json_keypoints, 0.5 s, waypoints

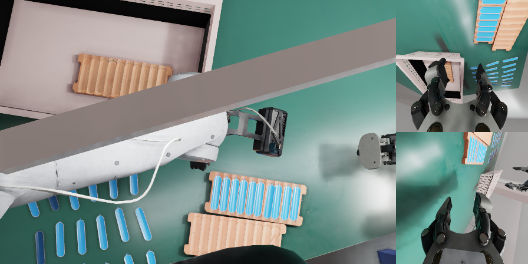R 272 -334 76, 13 80 -59, 10 58 81, 52. L 349 -66 156, 2 -10 -99, -93 36 -6, 64. Camera 205 -17 1186, 15 -4 -99, -23 -97 0
{"right": {"points": [256.0, -429.8, 146.8, 268.1, -354.9, 47.1, 275.1, -313.1, 105.3]}, "left": {"points": [345.9, -53.6, 275.4, 310.0, -50.9, 153.6, 387.8, -81.2, 158.7]}}

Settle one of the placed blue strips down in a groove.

{"right": {"points": [255.8, -429.8, 146.7, 268.0, -355.0, 46.9, 275.0, -313.0, 105.4]}, "left": {"points": [270.9, -112.2, 222.7, 228.6, -113.6, 103.0, 305.5, -144.4, 104.9]}}
